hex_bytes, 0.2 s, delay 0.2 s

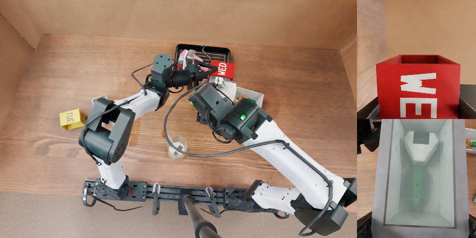R 127 590 264, 10 82 56, 99 0 -17, 70. L 126 605 406, 99 1 14, 1 -100 3, 55. Camera 858, 1 93 37, 100 -1 0

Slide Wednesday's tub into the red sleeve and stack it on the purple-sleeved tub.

800800800800800800AE58057C07FF800800800DA2
